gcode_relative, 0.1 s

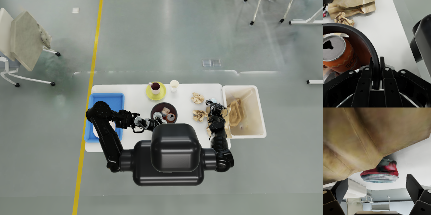R 473 -434 31, 63 -25 -73, 37 93 0, 84. L 210 12 233, -6 -73 -68, -98 17 -10, 13. Camera 11 32 1375, 29 0 -96, -1 -100 0

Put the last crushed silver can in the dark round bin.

T1 G91 G1 X0.4 Y-1.5 Z0.7 A0.0 B0.0 C0.0 S83.8
T2 G91 G1 X0.0 Y0.0 Z0.0 A0.0 B0.0 C0.0 S0.0
